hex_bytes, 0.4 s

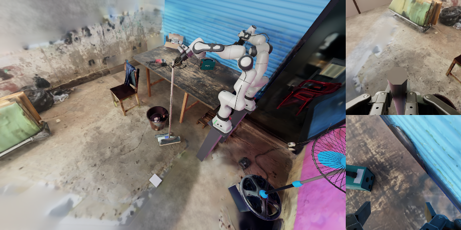R 1008 689 2016, -9 88 47, 98 -1 20, 88. L 51 638 1209, -72 66 -21, -22 7 97, 23. Camera 1109, 6 75 65, 100 -8 0

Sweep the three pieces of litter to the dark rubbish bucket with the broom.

80080080080080080000582F9FE808800800800FFF
